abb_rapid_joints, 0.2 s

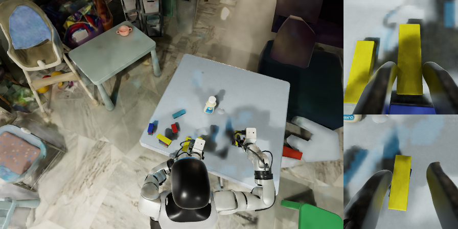R joints -11 -68 -22 -7 77 57 -12, 311 -325 104, 75 -6 -65, -8 -100 0, 46. L joints -56 3 -51 0 -78 42 75, 283 -96 43, 67 -26 -70, -37 -93 -1, 26. Camera -37 54 1019, 47 -1 -88, -3 -100 0
T_ROB_R: MoveAbsJ [-10.6,-68.2,-22.2,-6.9,76.7,57.4,-12.1], vmax, fine, tool0;
T_ROB_R: g_MoveTo 46.5;
T_ROB_L: MoveAbsJ [-56.4,2.5,-51.5,-0.4,-77.7,41.5,74.9], vmax, fine, tool0;
T_ROB_L: g_MoveTo 25.9;

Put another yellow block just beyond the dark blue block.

T_ROB_R: MoveAbsJ [-10.5,-68.6,-22.6,-7.0,76.8,57.5,-12.2], vmax, fine, tool0;
T_ROB_R: g_MoveTo 47.1;
T_ROB_L: MoveAbsJ [-55.9,2.0,-52.7,-0.6,-77.1,41.2,74.6], vmax, fine, tool0;
T_ROB_L: g_MoveTo 0.0;
